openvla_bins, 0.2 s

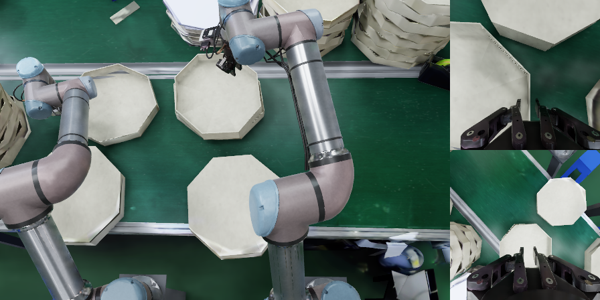R 31 -252 1153, 3 37 93, -69 68 -25, 24. L -621 -145 1472, 2 38 92, -95 30 -10, 35. Camera 1334, -2 -38 -93

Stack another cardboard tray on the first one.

128 128 128 128 128 128 71 128 129 130 128 128 128 103
